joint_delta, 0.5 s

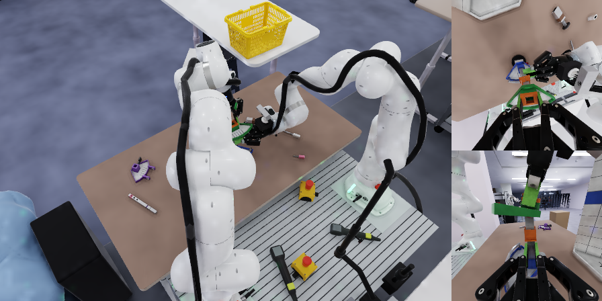R joints 43 12 -19 -144 120 103 -155, 426 -2 117, 16 99 0, 99 -16 3, 18. L joints -32 14 -4 -90 -15 91 -21, 429 17 224, -34 -11 -94, -15 -97 17, 39. Camera -274 578 1171, 50 -38 -78, -60 -80 0

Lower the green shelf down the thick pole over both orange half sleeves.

R500500500500500500500482 L497499500490501510500461
